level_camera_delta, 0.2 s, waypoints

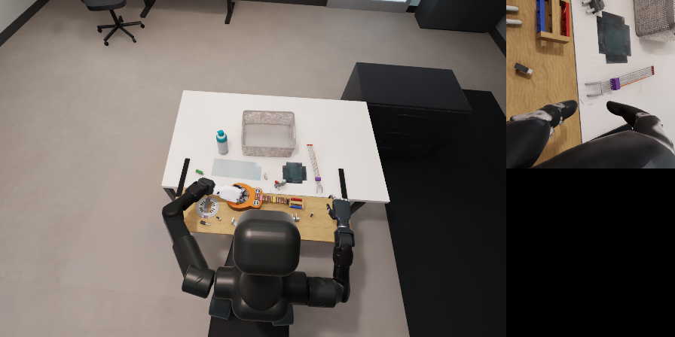R 392 1111 483, -28 72 64, 12 -63 76, 28, tips -16 94 167, -16 146 178, -33 104 137, -39 104 115, -53 104 115. L -55 1215 569, 29 86 42, 77 5 -63, 18, tips 42 111 147, 41 158 145, 50 116 106, 63 116 91, 86 113 82. Camera 1286, 2 86 52, 100 -2 0

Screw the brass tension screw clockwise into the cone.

R500500500500500500505t500500500i500500500 L499502501501499500482t500499500i500501500l500500500
